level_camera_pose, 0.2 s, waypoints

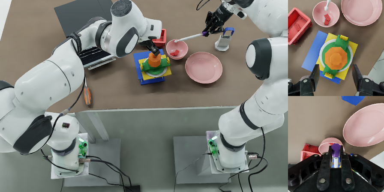R 310 1014 830, -45 88 -15, 33 0 -94, 20. L 29 901 651, 31 93 21, 58 0 -82, 58. Camera 1165, -1 91 42, 100 1 0
R578754458455588485533500406020 L507725413531593521558500418058

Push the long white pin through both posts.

R580753444457590488528500404000 L507725412531593522558500419058
